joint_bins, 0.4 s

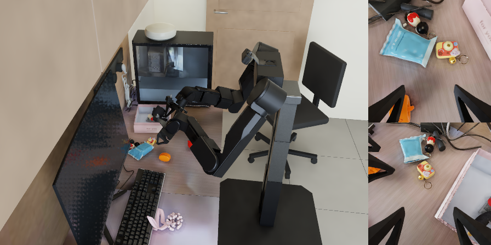R joints -21 14 24 -100 -27 13 68, 468 -71 107, 54 45 -72, 65 -76 1, 69. L joints 34 -20 -54 97 29 40 -70, 487 77 80, 56 -14 -82, -24 -97 0, 69. Camera 169 1561 1217, 11 -82 -56, -99 -13 0

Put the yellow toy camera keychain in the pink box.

99 122 143 168 115 153 131 179 120 116 137 134 123 152 109 178
